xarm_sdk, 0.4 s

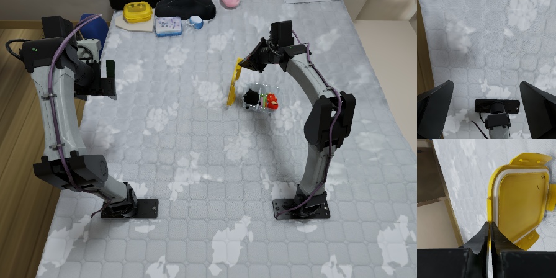R 513 -102 220, 62 50 -61, -23 -63 -74, 2. L 279 363 313, 46 2 -89, 2 -100 -1, 87. Camera -169 36 889, 46 -1 -89, 0 -100 1
right.set_servo_cartesian([513.1, -101.8, 220.2, -129.3, -15.9, -38.4])
right.set_gripper_position(20)
left.set_servo_cartesian([279.5, 362.5, 312.7, -179.3, -27.3, 0.9])
left.set_gripper_position(850)

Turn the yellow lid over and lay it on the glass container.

right.set_servo_cartesian([499.3, -155.0, 241.7, -119.9, -15.8, -39.9])
right.set_gripper_position(0)
left.set_servo_cartesian([279.3, 362.4, 312.9, -179.4, -27.3, 0.9])
